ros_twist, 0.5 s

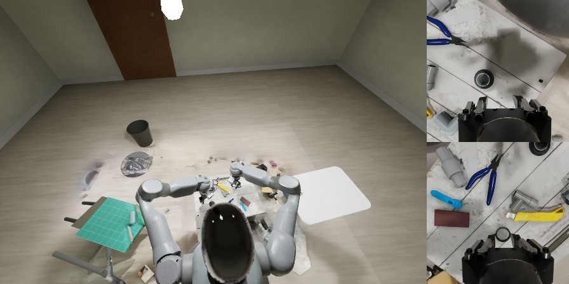R 529 -153 72, 1 -1 -100, 64 77 0, 28. L 439 85 70, 0 0 -100, -62 78 0, 47. Camera -51 26 1340, 65 -3 -76, -9 -100 -3

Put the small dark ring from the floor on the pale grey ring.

right_twist: {linear: {x: -0.050, y: 0.112, z: 0.000}, angular: {x: 0.01, y: 0.02, z: 0.01}}
right_gripper: {position: 0.016}
left_twist: {linear: {x: -0.013, y: 0.106, z: 0.005}, angular: {x: 0.00, y: 0.00, z: 0.00}}
left_gripper: {position: 0.048}
